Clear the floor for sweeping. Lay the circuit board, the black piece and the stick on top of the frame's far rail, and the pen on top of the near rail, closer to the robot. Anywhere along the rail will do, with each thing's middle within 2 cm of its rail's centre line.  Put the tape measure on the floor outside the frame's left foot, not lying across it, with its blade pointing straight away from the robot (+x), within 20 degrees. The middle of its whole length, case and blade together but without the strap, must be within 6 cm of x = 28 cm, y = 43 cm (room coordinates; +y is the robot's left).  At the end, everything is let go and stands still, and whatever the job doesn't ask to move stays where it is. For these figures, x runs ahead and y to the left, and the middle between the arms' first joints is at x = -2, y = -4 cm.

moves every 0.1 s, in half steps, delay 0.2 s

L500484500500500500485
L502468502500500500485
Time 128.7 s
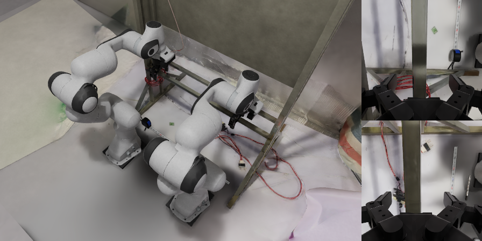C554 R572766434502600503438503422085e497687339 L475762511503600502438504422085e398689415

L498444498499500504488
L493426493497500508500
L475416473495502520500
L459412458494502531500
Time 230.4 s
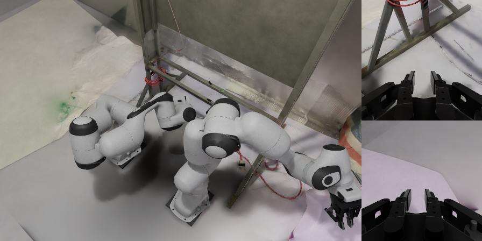C554 R663764310529574439404520480024e537679368 L489799479471571564595514527027e410721376

R511494481493502505500 L496500518506494499500
R509494481494502503500 L494500517506494499500
R510496483 L496500518506496499500
R508498489 L496498514506496499500
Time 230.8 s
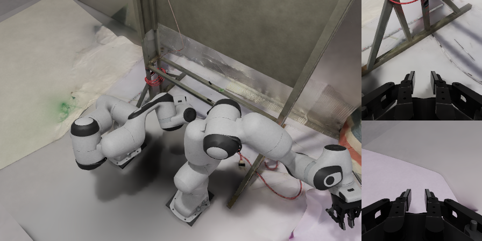C554 R664763309528574438404519480024e538679367 L489800480471571564595514528027e411721376

R505500495 L499498508
L500498502
L500498500
hold
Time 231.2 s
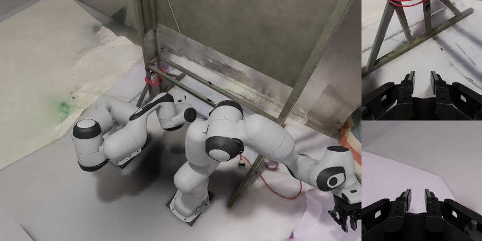C554 R665763307527573437404518480024e539679366 L488800482470570565594513530027e413723375

R496500501
R496500501
R496500499
R496500499
R496500501
R496500501
R496500501
R496500501 L505514509502500500500
R496500501 L509530523508498501500
R496500501 L515548542514496502500
R496498499 L518564561518492502500
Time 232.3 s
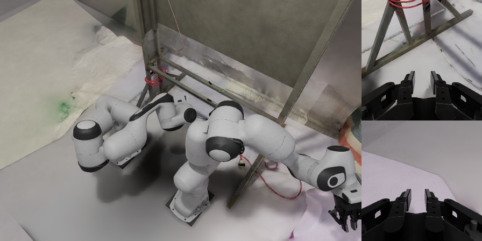C554 R665763307527573437404518480024e539679366 L489800482470569566595512530027e414724374

L517554553514492502500
L523554557514492502500e614532489
L528554560512494502500e618540493
L532556567514494500500
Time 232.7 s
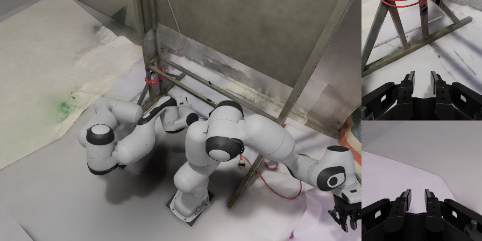C554 R665763307527573437404518480024e539679366 L490808490468562571594510533027e425727372

L534552577516494500500
L535548583518492500500
L537546586518494500500
L539546586518494500500
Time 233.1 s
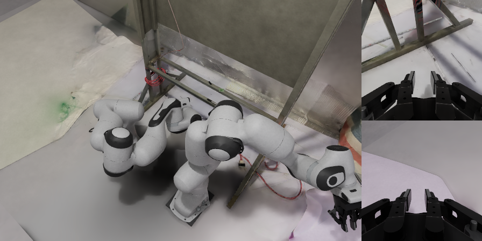C554 R665763307527573437404518480024e539679367 L494816498466558574593508537027e442732372

L541548588516494500500
L541548586516494498500
L547548585514496498500
L552548583514496500500
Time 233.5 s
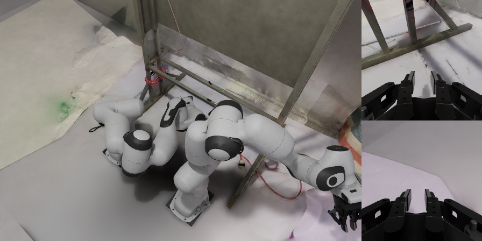C554 R665763307527573437404518480024e539679366 L498823510463554576591506541027e459741375

L552546578514496500500e583588543
L543534560512498500500
L542530552510498499500
L539524543510500499500
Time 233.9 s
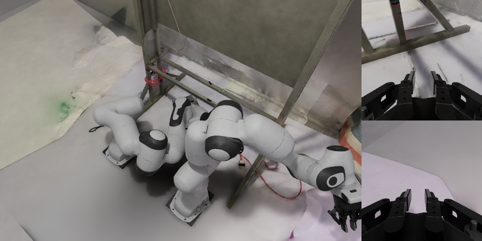C554 R665763307527573437404518480024e539679366 L503830520460550577590503544027e472749381

L537522539508500499500
L534520535508498499500
L530516532506498499500
L525514527e529514526
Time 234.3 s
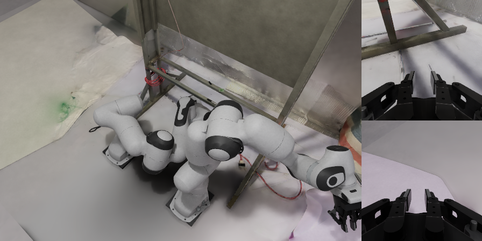C554 R665763307527573437404518480024e539679366 L507834526459548578589502545027e478756385

L521512523e527508526
L519510521
L521508521506500501500
L521506521506500503500
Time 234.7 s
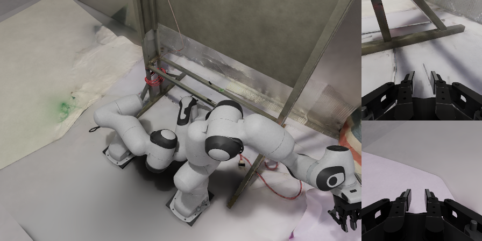C554 R665763307527573437404518480024e539679366 L509836529459548578589501547027e481758388

L518504518506500503500e518502518
L514500516506502503500e514500516
L511498511506502503500
L509496509
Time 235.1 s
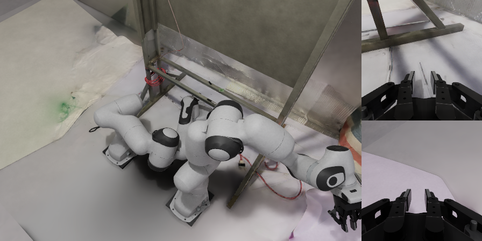C554 R665763307527573437404518480024e539679366 L511838530458548577588500547027e483758390

L509496507
L511496508
L509498507
L507498505
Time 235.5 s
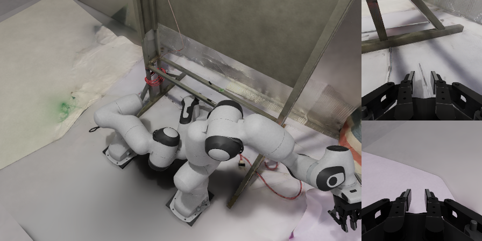C554 R665763307527573437404518480024e539679366 L511838531458546578588501547027e484759391

L503500504
hold
hold
hold
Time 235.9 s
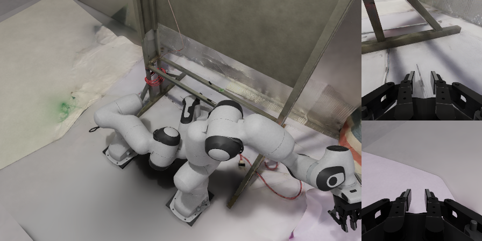C554 R665763307527573437404518480024e539679366 L512837532459545579589500546027e484759391

hold
L500508500
L498514502
L497518504
L499520504
L499516504e511498511
L501514504e509498511
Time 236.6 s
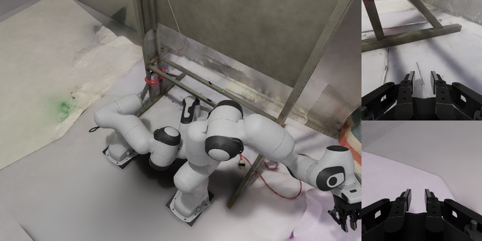C554 R665763307527573437404518480024e539679366 L512839532459546579589501546027e485759392

L501510504
L500510500
L500506500
L500506498
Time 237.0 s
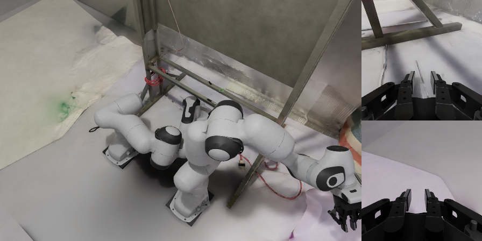C554 R665763307527573437404518480024e539679366 L512841532459545579589500546027e485759393

L500504498
hold
hold
hold
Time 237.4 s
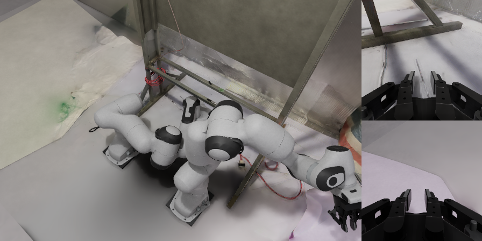C554 R665763307527573437404518480024e539679366 L512842532459545579589500546027e486759393

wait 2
L500500500500498500473
L500500500500498500473
L500500498498498500476
L500500498498500500485
L500500498498500500493
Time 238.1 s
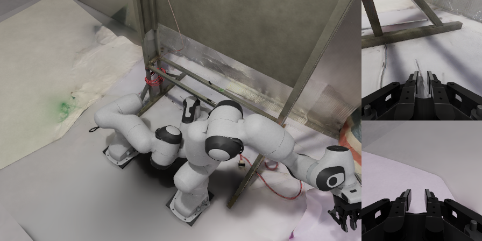C554 R665763307527573437404518480024e539679366 L512842532459545579589500546011e486759393

hold
hold
hold
hold
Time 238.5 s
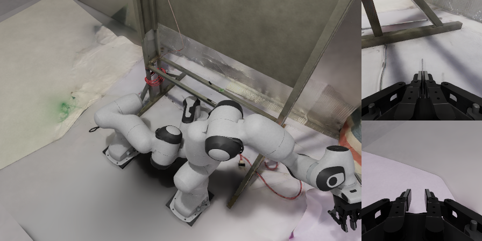C554 R665763307527573437404518480024e539679366 L512842532459545579589500546002e486759393

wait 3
L501494496
L501488496
L498476498
L498464500
L494466501
L494472499
L492480499
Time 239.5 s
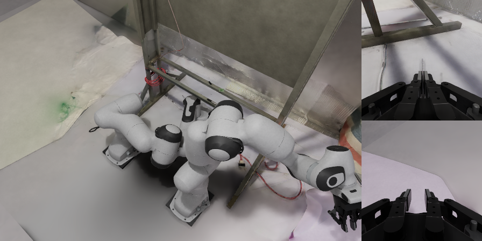C554 R665763307527573437404518480024e539679366 L513840532459547578588499547002e486757394

L492484499
L492484499
L492484499
L494486499
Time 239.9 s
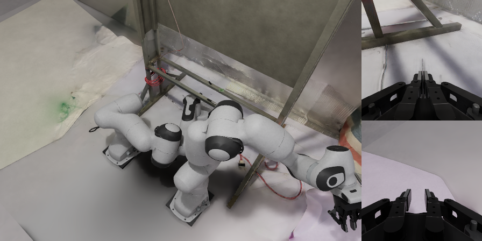C554 R665763307527573437404518480024e539679366 L513839532459547578588500547002e486755394

L496488497
L498492498
L498496500
hold
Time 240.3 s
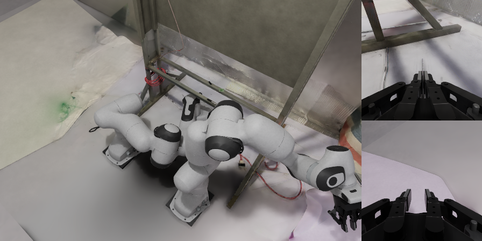C554 R665763307527573437404518480024e539679366 L512838532459547578589500546002e485755393

hold
hold
hold
hold
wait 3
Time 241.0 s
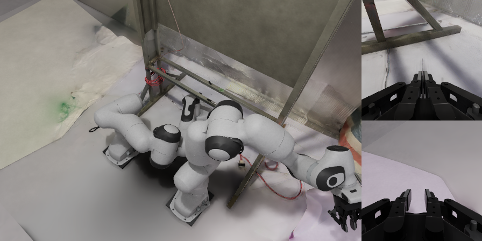C554 R665763307527573437404518480024e539679366 L512837532459546579589501546002e485756392

L504502501
L504502499
L504502499
hold
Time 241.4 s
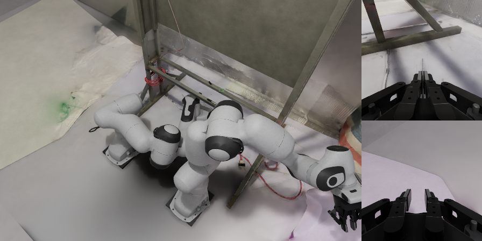C554 R665763307527573437404518480024e539679366 L511837532459546579589501546002e485756392

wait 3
L487488490504500501498
L477474479506500503498
L459450458509502505498
L445432440511506508498
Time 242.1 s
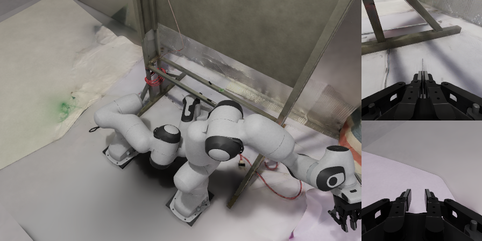C554 R665763307527573437404518480024e539679366 L512837532458545579589501546002e484756391

L434410417513506510498
L429398400513506510498
L430392388509504509498
L433394382507504509498
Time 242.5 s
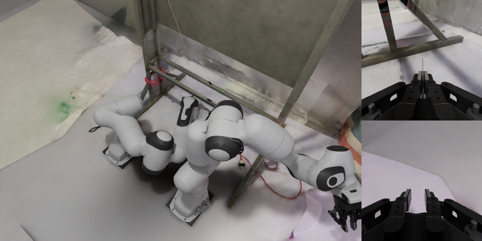C554 R665763307527573437404518480024e539679366 L506827525457539582589502545002e474755383

L437396381503502506498e333440436
L441402383501500506498e337442452
L446402388499498506498
L452400393497498508498
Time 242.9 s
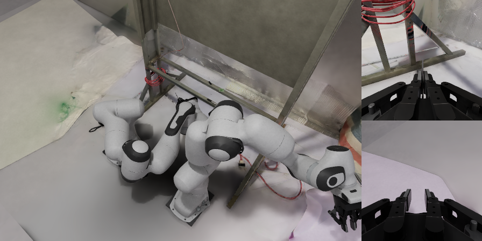C554 R665763307527573437404518480024e539679366 L500810507457531585590503544002e451751371

L457398401495498507498
L460396408493498505498
L465392417491496505498
L470388423491496505498e416474509
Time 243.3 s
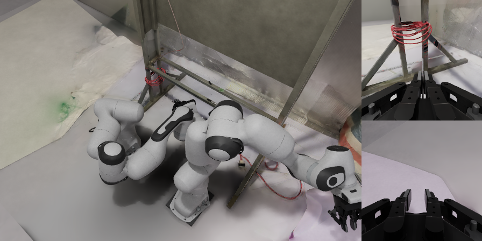C554 R665763307527573437404518480024e539679366 L495792490456529585589503545002e430746367

L480380435492494503498e442478509
L491374446494494503498
L510366471494494501498
L525364493494492499498
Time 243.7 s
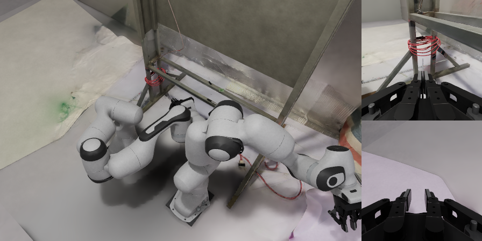C554 R665763307527573437404518480024e539679366 L492773477454531583588503547002e416742368

L548380533492492499498
L568396565490490497498
L575434587490490499498
L578466597488492500498
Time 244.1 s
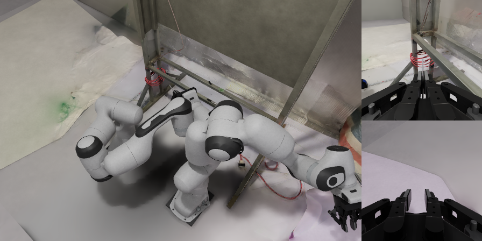C554 R665763307527573437404518480024e539679366 L496752473455534582588500548002e419739369

L578488599488496500498
L559500576488500500498
L557510572488502500498e581460531
L561518575488504498498e578462535
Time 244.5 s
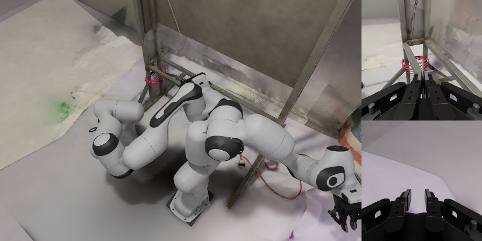C554 R665763307527573437404518480024e539679366 L506743485451537579585498553002e436735370

L564522579488504498498
L557526572488504498498
L550538567486504498498
L543546558486504496498
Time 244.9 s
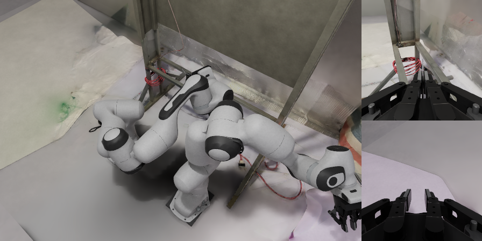C554 R665763307527573437404518480024e539679366 L513741493452539579585498553002e446731374

L538550549486504496498
L532548545488504496498
L529546540488504496498
L526542536491504495498
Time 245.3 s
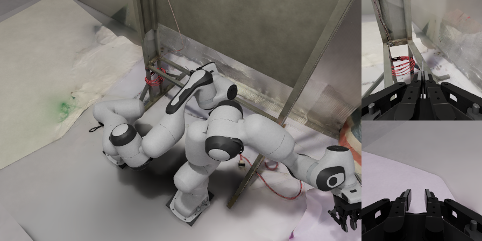C554 R665763307527573437404518480024e539679366 L518743499452540578585499553002e453729377

L524540533491502495498
L522540533491502495498
L522540533491502495498
L522540535491502495498
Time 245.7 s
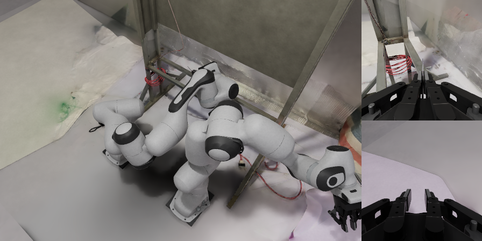C554 R665763307527573437404518480024e539679366 L520745501452541578585499552002e456729378

L518536531491502495498
L515534526491502493498
L513530522491502493498
L512530520491502493498
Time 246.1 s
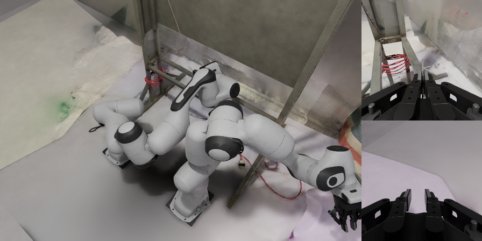C554 R665763307527573437404518480024e539679366 L522747503452541578585500553002e458729379

L512530520493502495498
L510530519493502495498
L508526519493502495498
L502518514495500495498
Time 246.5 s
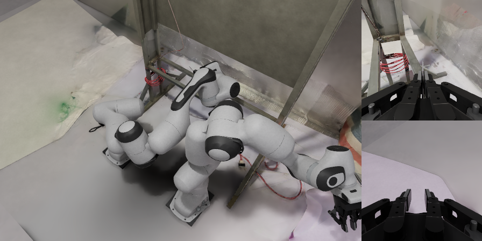C554 R665763307527573437404518480024e539679366 L523748504453543577585500552002e459728380

L499510508
L498504500
L499502496
L499500496
